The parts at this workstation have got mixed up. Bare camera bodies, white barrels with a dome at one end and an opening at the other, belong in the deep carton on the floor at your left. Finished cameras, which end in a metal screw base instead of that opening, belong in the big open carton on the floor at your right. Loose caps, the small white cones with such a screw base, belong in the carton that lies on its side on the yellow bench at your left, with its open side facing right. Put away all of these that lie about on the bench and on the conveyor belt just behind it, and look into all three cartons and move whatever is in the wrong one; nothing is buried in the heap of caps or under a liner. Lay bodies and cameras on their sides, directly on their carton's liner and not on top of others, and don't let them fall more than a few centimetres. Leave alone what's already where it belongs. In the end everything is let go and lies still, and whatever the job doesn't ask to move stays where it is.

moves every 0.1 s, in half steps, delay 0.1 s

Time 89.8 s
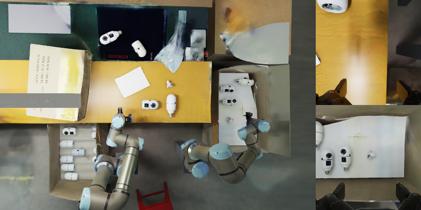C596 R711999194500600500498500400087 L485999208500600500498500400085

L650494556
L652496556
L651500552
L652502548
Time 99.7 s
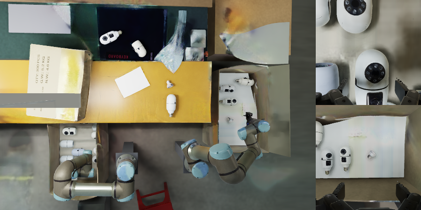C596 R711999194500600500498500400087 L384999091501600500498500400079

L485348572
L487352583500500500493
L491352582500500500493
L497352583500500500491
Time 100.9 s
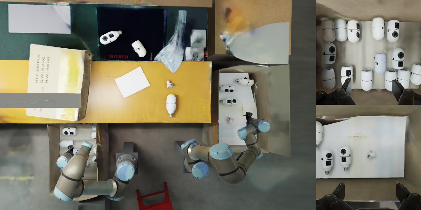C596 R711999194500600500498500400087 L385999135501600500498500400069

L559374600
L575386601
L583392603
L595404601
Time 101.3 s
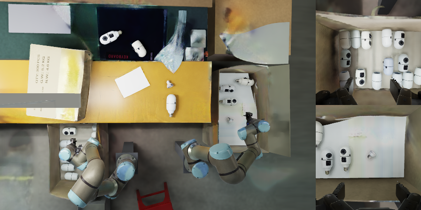C596 R711999194500600500498500400087 L396999153501600500498500400065

L601410602
L610420601500500500495
L613424602500500500495
L620432599500502500494
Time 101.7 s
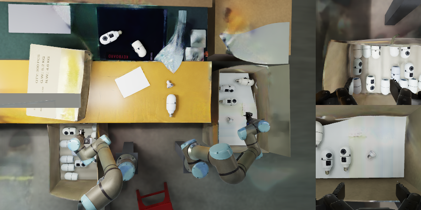C596 R711999194500600500498500400087 L415999172501600500499500400063

L622436600
L626442598500506500500
L626444600500508500500
L630452599500512500500
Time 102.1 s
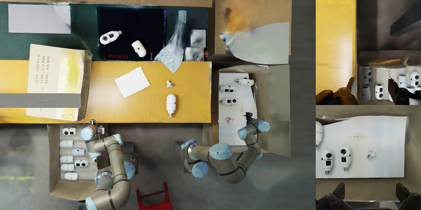C596 R711999194500600500498500400087 L437999189501600500496500400059

L632456599502514502500
L637464598502520500500
L637466598502522500500
L639476597500526500500
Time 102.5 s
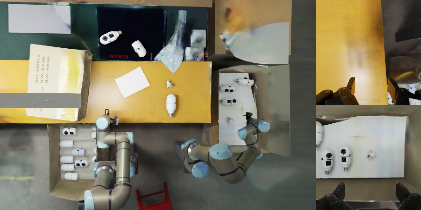C596 R711999194500600500498500400087 L461999207500600500486500401059

L641482597500530500500
L643492595500534500500
L644496593500538500500
L646504590498540500500
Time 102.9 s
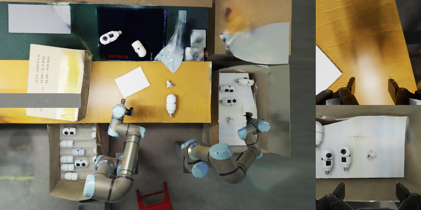C596 R711999194500600500498500400087 L486999225500600500468500405059

L646506590500544500500
L649508586500544500500
L649506584500546500500
L649502584500546502500
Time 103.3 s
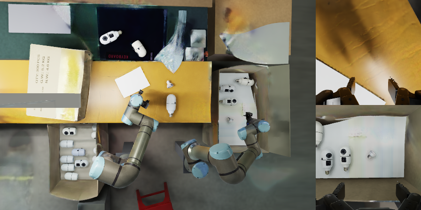C596 R711999194500600500498500400087 L513999241500600500443500418059

L650500582500548500500
L652498581500548500500
L653498577498548500500
L655494573500548500500
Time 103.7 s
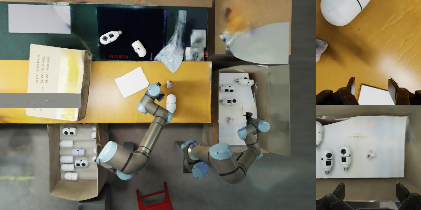C596 R711999194500600500498500400087 L540999256500600500422500438059

L654490571500548500500
L624490555500540500500
L596492542500530500500
L547498519500514500500
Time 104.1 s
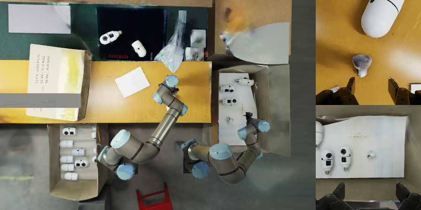C596 R711999194500600500498500400087 L565999268500600500408500461059

L523500508500506500500
hold
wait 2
L496526497500496500500
L491554494500490500500
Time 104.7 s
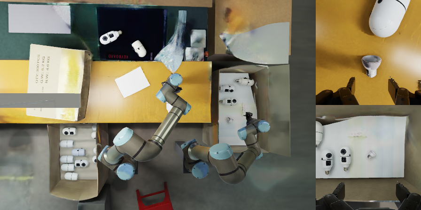C596 R711999194500600500498500400087 L569999269500600500406500465059

L489584492500490500500
L492596497500494500500
L496578499
L496556499
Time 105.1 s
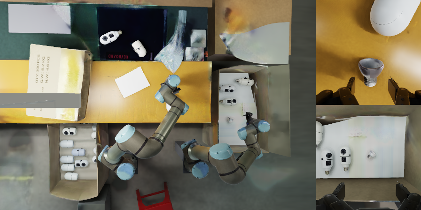C596 R711999194500600500498500400087 L568999268500600500408500461059

L496526499
L496518499
L498506500498500502493
L498504500498500502493
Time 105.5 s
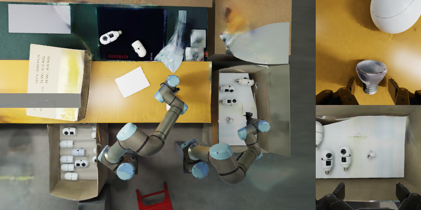C596 R711999194500600500498500400087 L568999268500600500408500461059

L498500500500500500460
L500498500500500500460
L500498500500500500460
L500496500500500500464
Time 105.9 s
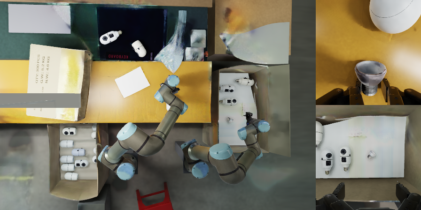C596 R711999194500600500498500400087 L568999268500600500408500461031

L500500500500500498474
L500500500500500500474
L500498500500500500474
hold
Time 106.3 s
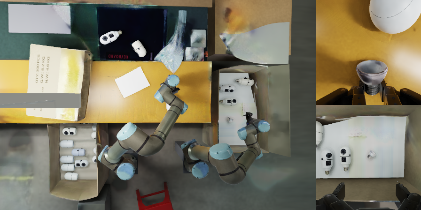C596 R711999194500600500498500400087 L568999268500600499408500461026

hold
hold
hold
L498474500
L494448499
